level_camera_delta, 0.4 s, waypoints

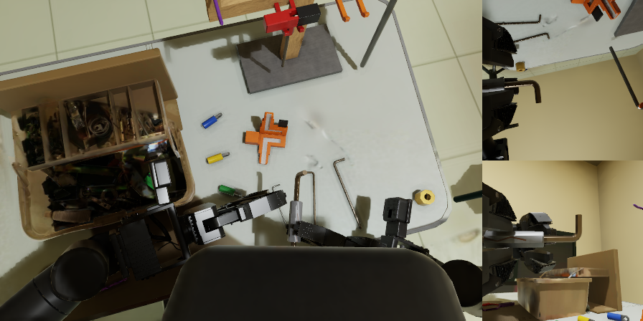R 99 658 32, -91 -24 33, -23 97 6, 21. L 61 652 89, 91 21 36, 28 -95 -16, 30. Camera 780, 0 97 23, 100 0 0

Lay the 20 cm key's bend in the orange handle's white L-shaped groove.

R500500500500500500479 L504494490492490491499
